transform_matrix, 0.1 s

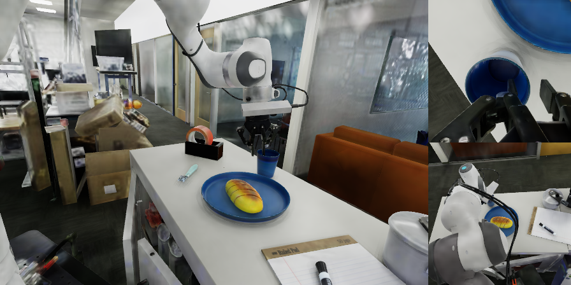R 658 -193 86, 7 -11 -99, -50 86 -13, 32. Camera -36 -402 349, 83 45 -32, 49 -87 5
matrix: -0.866 -0.495 0.068 0.658 -0.500 0.860 -0.106 -0.193 -0.007 -0.126 -0.992 0.086; gripper: 0.032

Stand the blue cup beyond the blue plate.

matrix: -0.866 -0.500 0.018 0.658 -0.500 0.865 -0.036 -0.192 0.002 -0.040 -0.999 0.138; gripper: 0.072
